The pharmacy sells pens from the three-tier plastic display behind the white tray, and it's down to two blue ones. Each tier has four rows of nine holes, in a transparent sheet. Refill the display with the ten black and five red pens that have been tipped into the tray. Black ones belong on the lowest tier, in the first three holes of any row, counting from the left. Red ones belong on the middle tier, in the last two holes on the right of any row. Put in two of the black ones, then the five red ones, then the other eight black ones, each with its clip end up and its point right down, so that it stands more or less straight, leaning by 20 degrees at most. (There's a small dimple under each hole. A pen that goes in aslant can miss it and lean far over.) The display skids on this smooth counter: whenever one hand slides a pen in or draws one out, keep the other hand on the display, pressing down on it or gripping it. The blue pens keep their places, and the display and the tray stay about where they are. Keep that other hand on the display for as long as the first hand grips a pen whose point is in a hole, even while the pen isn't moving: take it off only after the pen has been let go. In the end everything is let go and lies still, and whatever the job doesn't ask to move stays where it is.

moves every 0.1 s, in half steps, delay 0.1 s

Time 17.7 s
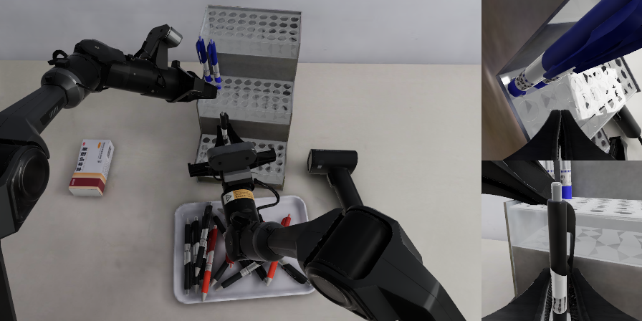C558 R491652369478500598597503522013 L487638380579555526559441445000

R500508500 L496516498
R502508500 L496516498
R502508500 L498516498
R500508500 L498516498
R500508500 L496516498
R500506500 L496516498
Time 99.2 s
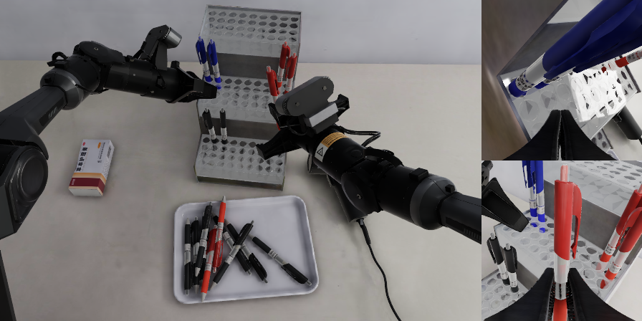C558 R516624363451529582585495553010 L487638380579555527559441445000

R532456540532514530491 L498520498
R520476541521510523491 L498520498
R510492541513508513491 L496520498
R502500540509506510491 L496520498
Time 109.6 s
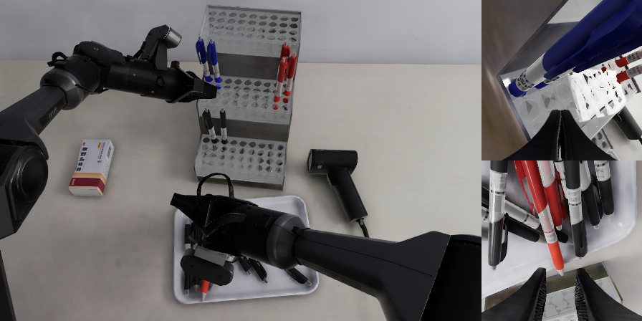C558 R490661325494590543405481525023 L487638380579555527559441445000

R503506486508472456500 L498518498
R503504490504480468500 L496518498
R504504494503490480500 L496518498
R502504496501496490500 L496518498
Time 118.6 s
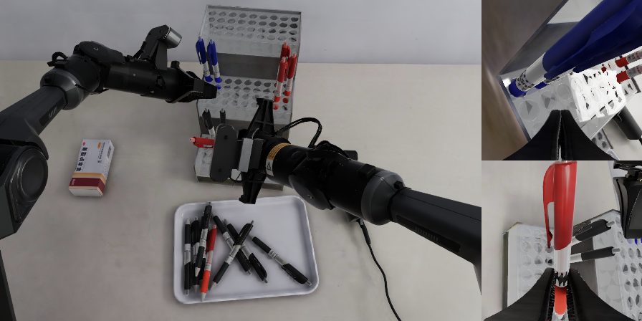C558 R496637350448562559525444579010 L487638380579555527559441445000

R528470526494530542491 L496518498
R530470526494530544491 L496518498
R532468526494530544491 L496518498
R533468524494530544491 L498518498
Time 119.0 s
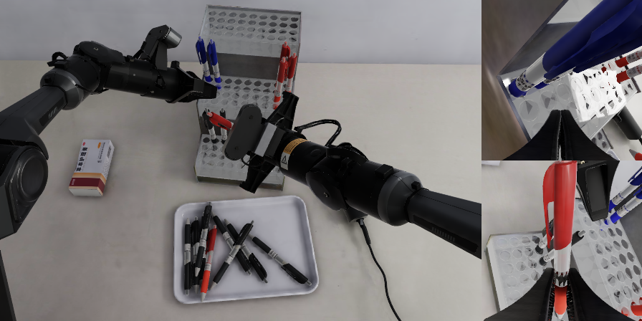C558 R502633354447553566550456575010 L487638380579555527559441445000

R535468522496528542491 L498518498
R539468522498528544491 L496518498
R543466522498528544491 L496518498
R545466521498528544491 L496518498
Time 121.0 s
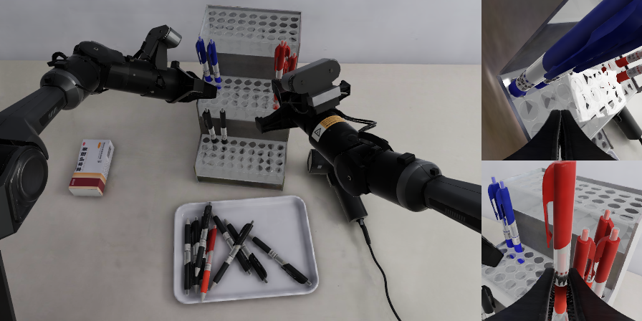C558 R516623372455527585589501546010 L487638380579555527559441445000

R496504504 L498518498
R496504504 L496518498
R496504504 L496518498
R496504504 L496518498
L496518498
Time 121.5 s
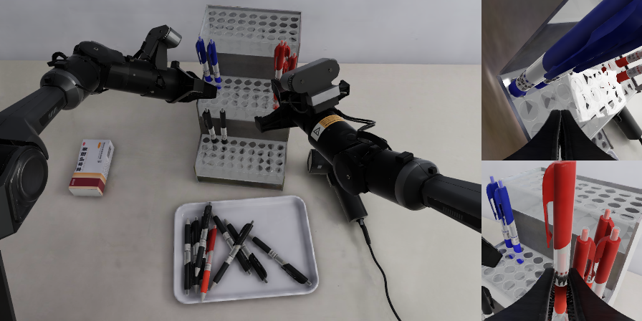C558 R516623372455527585589501546010 L487638380579555527559441445000

L498518498
R498496500 L498518498
R498496500 L498518498
L496518498
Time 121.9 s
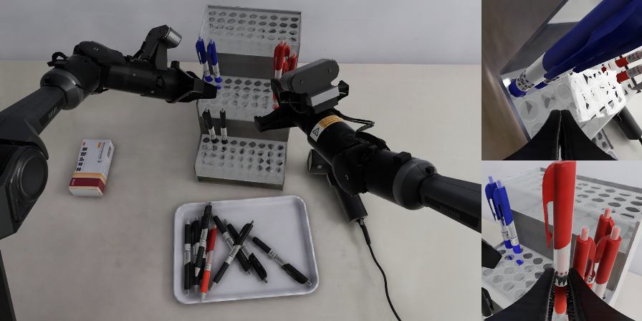C558 R516624372455526586589502546010 L487638380579555527559441445000

L496518498
L496518498
L496518498
R500510498 L496518498
R500518496498500500491 L498518498
R500530496 L498518498
R502540494 L498518498
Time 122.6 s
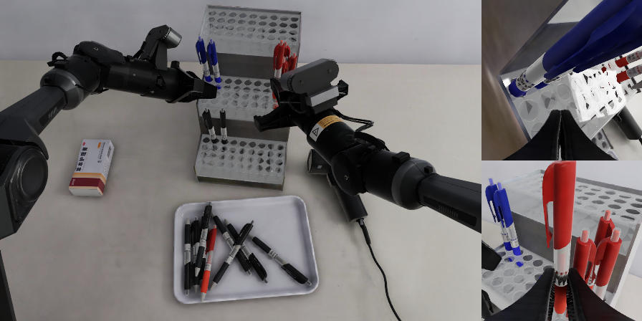C558 R516624373455525586589502546010 L487638380579555527559441445000

R502548494 L496518498
R502548496 L496518498
R502540496 L496518498
R502534496 L496518498
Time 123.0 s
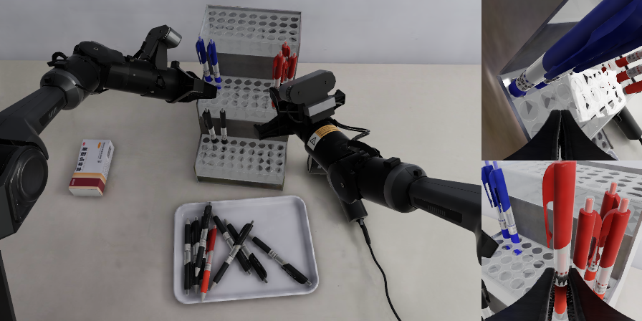C558 R515630372455526586589502546010 L487638380579555527559441445000

R504528496 L496518498
R504528496 L498518498
R504526496 L498518498
R504526496 L496518498
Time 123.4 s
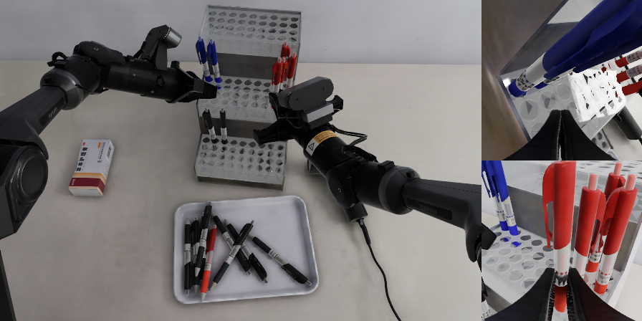C558 R515633372455525586589502546010 L487638380579555527559441445000

R504526496 L496518498
R504524496 L496518498
R504520494 L498518498
R504516494 L498518498
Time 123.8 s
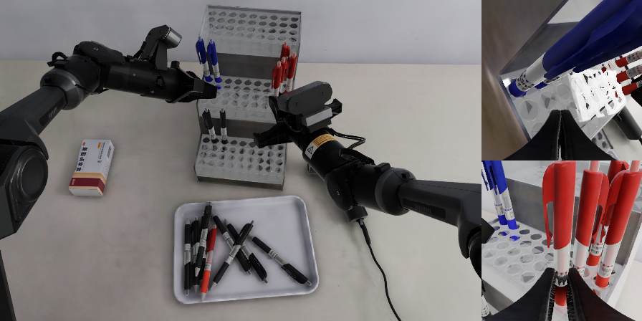C558 R515635372455525586589502546010 L487638380579555527559441445000

R504512494 L496518498
R504510496 L496518498
R504512496 L496518498
R504510496 L496518498
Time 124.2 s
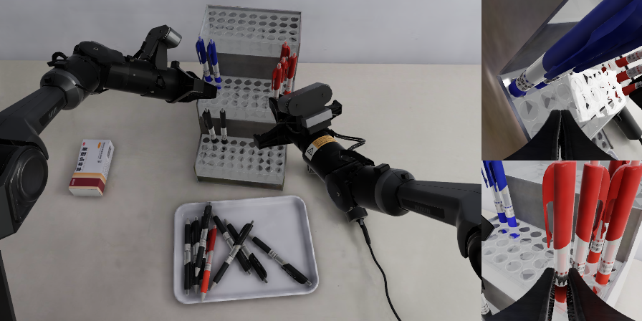C558 R516636372455526586589502546010 L487638380579555527559441445000

R502506498 L496518498
R502504498 L498518498
R502504498 L498518498
L496518498
L496518498
L496518498
L498518498
R500502500498500498514 L498518498
R500502500498500498509 L496518498
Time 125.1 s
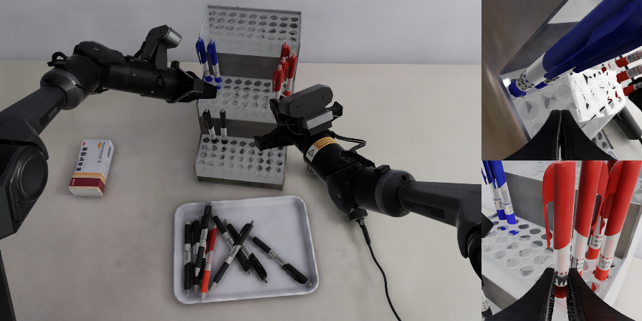C558 R516636372455526586589502546011 L487638380579555527559441445000

R500502500498500498505 L496518498
L496518498
L498518498
L496518498
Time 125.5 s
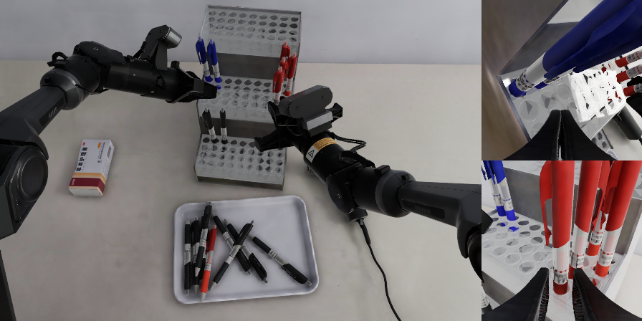C558 R516637372456527585589502546019 L487638380579555527559441445000

R507496486 L496518498
R514494471502500502500 L496518498
R521494455500500502500 L498518498
R525492449498500504500 L498518498
R513496453488502507500 L496518498
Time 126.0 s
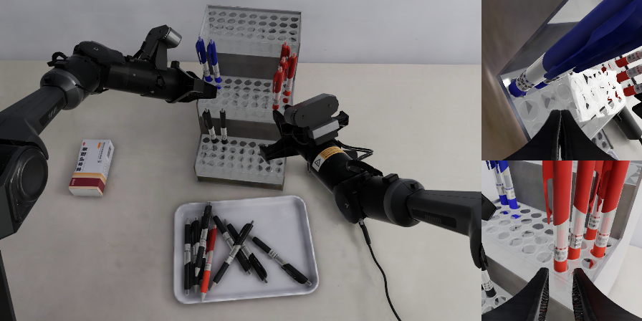C558 R520639365456530584589502546019 L487638380579555527559441445000

R502500462478504509500 L496518498
R492514466467506512500 L496518498
R484526465459508512500 L496518498
R480528461455508513500 L498518498
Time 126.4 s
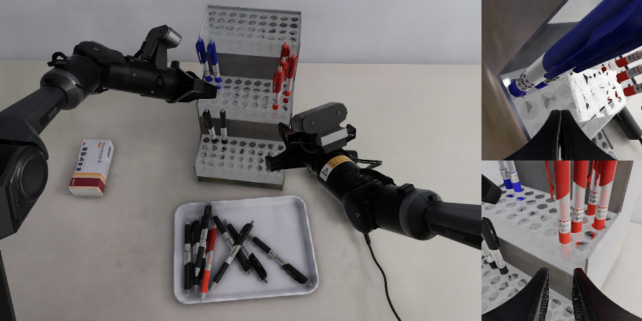C558 R520640360457540581590510543019 L487638380579555527559441445000

R476522459453508513500 L498518498
R473516455453508513500 L498518498
R471514450453508513500 L496518498
R471510442453508513500 L496518498
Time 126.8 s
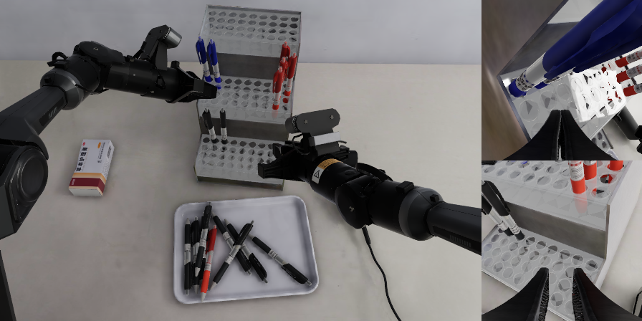C558 R517647351458561567591526532019 L487638380579555527559441445000

R470506436453508513500 L496518498
R466506436455508511500 L496518498
R462508438454506509500 L496518498
R453516449452506507500 L496518498
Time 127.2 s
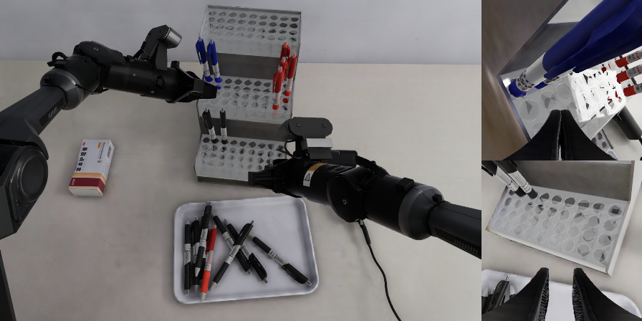C558 R513649341458574552591536521019 L487638380579555527559441445000

R446524457452504505500 L498518498
R440534457450504503500 L498518498
R439540455450504501500 L496518498
R441538449450502499500 L496518498
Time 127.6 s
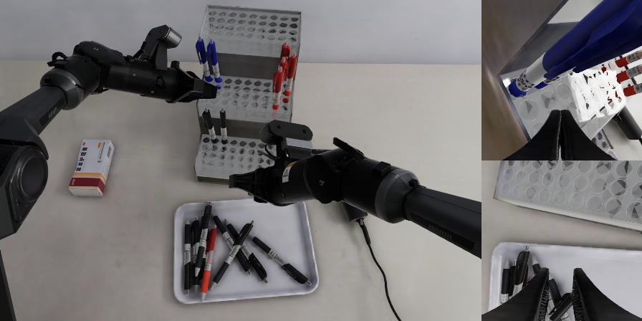C558 R504654333458586529591541507019 L487638380579555527559441445000

R441536445448502497500 L496518498
R443530441448502495500 L498518498
R444528437450502495500 L498518498
R463518454466500496500 L496518498
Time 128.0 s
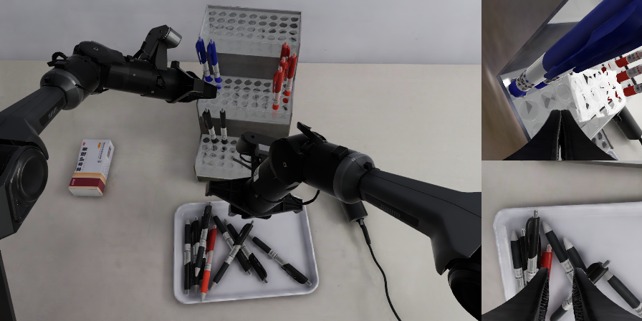C558 R497659326461592507592539496019 L487638380579555527559441445000

R467512456468500496500 L496518498
R470510458470500496500 L496518498
R468510458470500496500 L496518498
R476508467478500497500 L498518498
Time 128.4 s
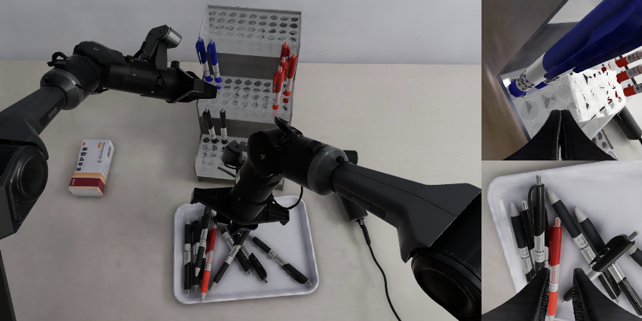C558 R492661319464593491593535490019 L487638380579555527559441445000

R480504471482500497500 L498518498
R482502473482500497500 L498518498
R480502473482500497500 L496518498
R483504475484500497500 L496518498
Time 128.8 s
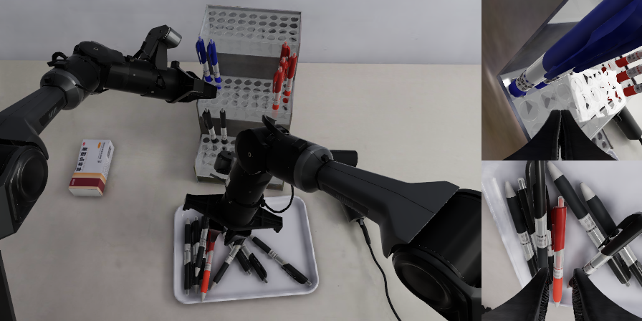C558 R490662315466592481594532488019 L487638380579555527559441445000

R483504477486500497500 L496518498
R485502477486500499500 L496518498
R485502477486500499500 L496518498
R485502481488500499500 L498518498
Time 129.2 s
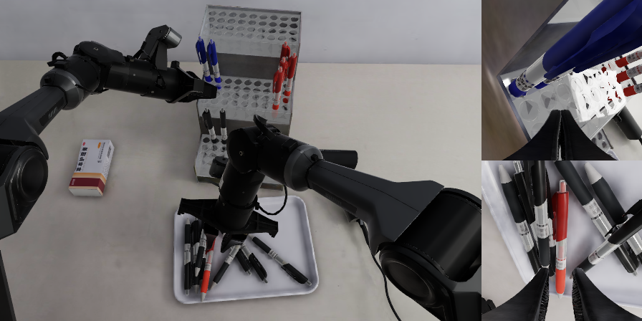C558 R489663312468591474595529486019 L487638380579555527559441445000

R487500487492500498500 L498518498
R491500490 L496518498
R492500492 L496518498
R492500494 L496518498
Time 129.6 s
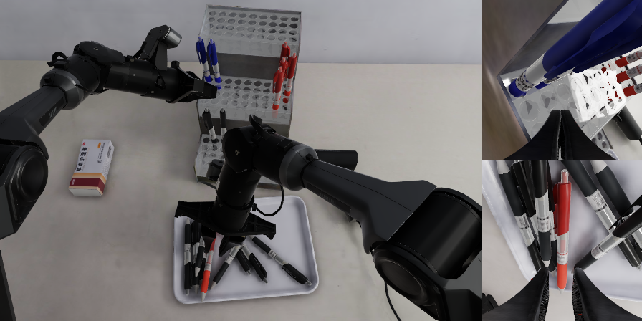C558 R488663311469591471595528486019 L487638380579555527559441445000

R492500494 L498518498
R494500494 L498518498
R496500496 L496518498
L496518498
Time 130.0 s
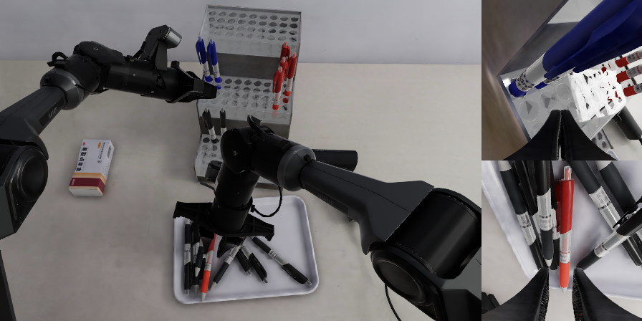C558 R487663310469590470595528485019 L487638380579555527559441445000

L496518498
L498518498
L496518498
L496518498
L496518498
R498518494 L498518498
R497532488498498500500 L498518498
R495542484496498500500 L496518498
R497534490 L496518498
